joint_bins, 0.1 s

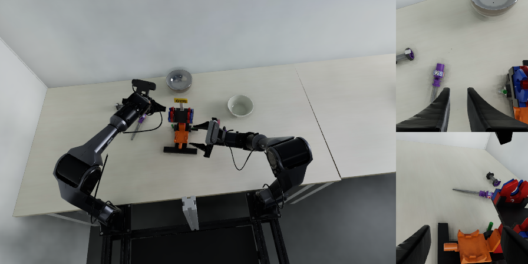R joints 18 93 -27 -65 -59 16, 270 -47 175, 35 88 -31, 93 -31 19, 68. L joints -34 95 -79 26 51 -29, 399 138 235, 57 2 -82, -21 -96 -18, 17. Camera -156 -33 998, 47 -3 -88, -9 -100 -1

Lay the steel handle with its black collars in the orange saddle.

124 137 122 120 129 133 177 132 125 136 135 120 131 42
